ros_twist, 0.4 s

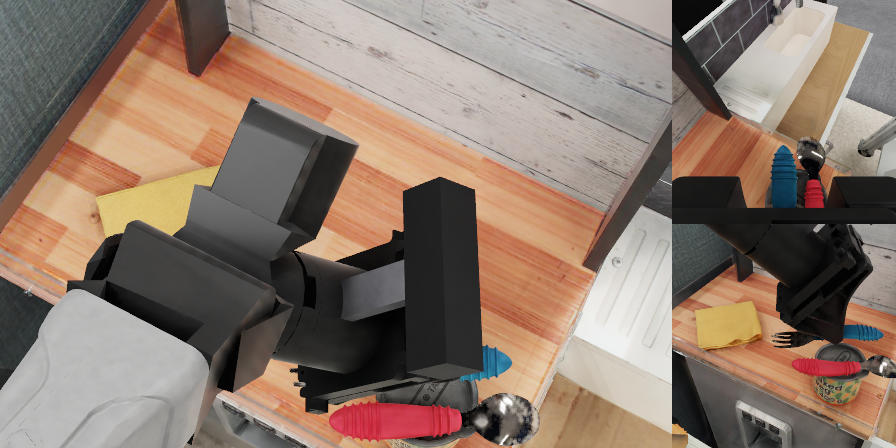R 323 -80 97, 36 -65 -67, -88 -47 -2, 18. Camera 155 -120 754, 32 17 -93, 48 -88 0

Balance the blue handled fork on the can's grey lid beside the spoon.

twist: {linear: {x: 0.000, y: -0.005, z: -0.029}, angular: {x: 0.00, y: 0.09, z: 0.00}}
gripper: {position: 0.013}
